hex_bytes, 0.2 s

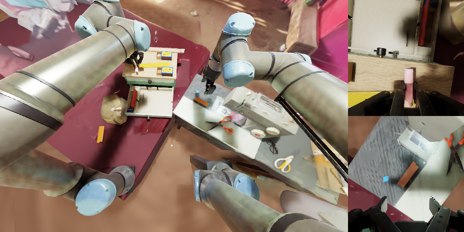R 188 493 329, 0 100 1, 6 1 -100, 79. L -225 495 480, 0 100 0, -100 0 -6, 16. Camera 680, 2 95 30, 100 -2 0

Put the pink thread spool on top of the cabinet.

8008008008008008001705DA9717D58017FF88DFF5
